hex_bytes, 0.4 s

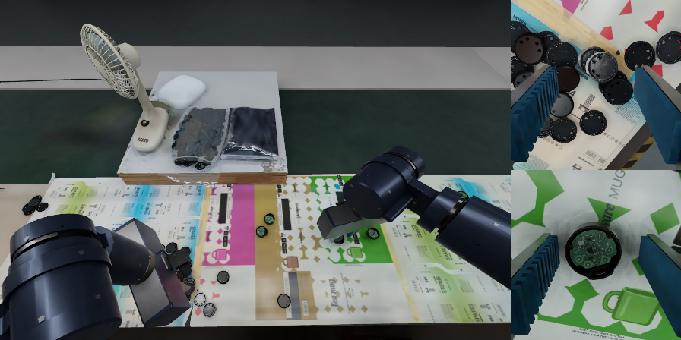R 228 590 215, 0 100 0, 96 0 26, 44. L -155 522 99, 11 99 8, 58 0 -81, 43. Camera 610, 1 81 59, 100 -1 0

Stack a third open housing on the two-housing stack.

80A7F983080080080085780080080080080080089A
